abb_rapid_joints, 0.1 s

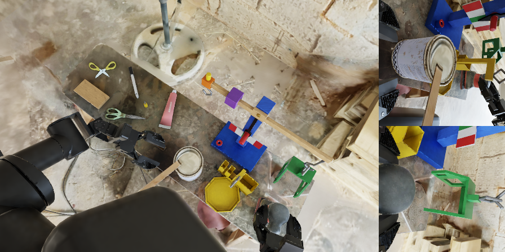R joints -3 -53 67 -96 -45 -20 -33, 353 -203 107, 84 22 -50, 25 -97 0, 71. L joints 18 42 -9 -78 10 -23 -54, 271 235 107, 29 -79 -54, -94 -34 0, 58. Camera 148 18 995, 29 21 -93, 58 -81 0
T_ROB_R: MoveAbsJ [-3.0,-53.0,67.0,-95.7,-45.3,-20.5,-33.1], vmax, fine, tool0;
T_ROB_R: g_MoveTo 70.8;
T_ROB_L: MoveAbsJ [18.3,41.6,-9.3,-78.2,9.7,-22.6,-54.2], vmax, fine, tool0;
T_ROB_L: g_MoveTo 57.9;

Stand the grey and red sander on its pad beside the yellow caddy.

T_ROB_R: MoveAbsJ [-3.1,-51.8,66.8,-93.9,-44.8,-21.6,-32.4], vmax, fine, tool0;
T_ROB_R: g_MoveTo 30.1;
T_ROB_L: g_MoveTo 58.3;
